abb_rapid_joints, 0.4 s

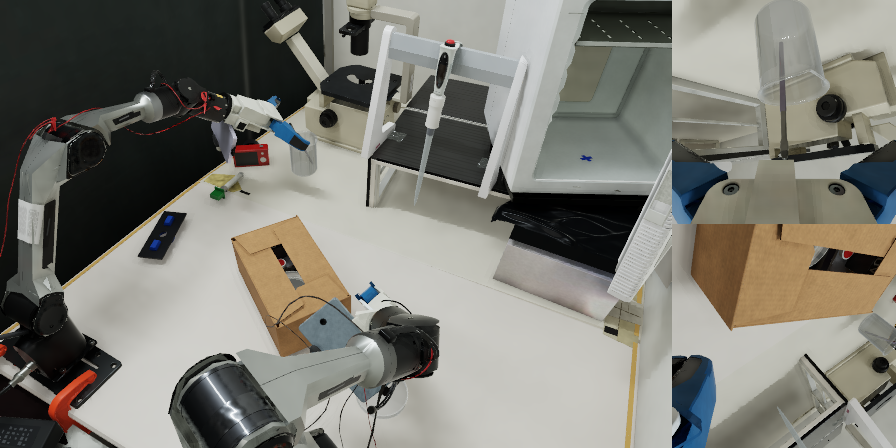R joints -24 62 -27 60 53 -83, 293 -204 117, 55 46 -70, 10 79 60, 0. L joints -1 125 -105 -39 34 22, 653 174 151, 70 -40 -60, 57 81 12, 5. Camera -208 -416 820, 63 35 -69, 48 -88 -1
T_ROB_R: MoveAbsJ [-23.9,61.7,-27.0,60.4,53.0,-83.4], vmax, fine, tool0;
T_ROB_R: g_MoveTo 0.0;
T_ROB_L: MoveAbsJ [-0.8,124.9,-105.4,-39.0,34.1,21.6], vmax, fine, tool0;
T_ROB_L: g_MoveTo 4.6;

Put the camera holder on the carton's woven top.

T_ROB_L: MoveAbsJ [-0.6,125.6,-103.9,-40.6,32.1,23.6], vmax, fine, tool0;
T_ROB_L: g_MoveTo 0.1;
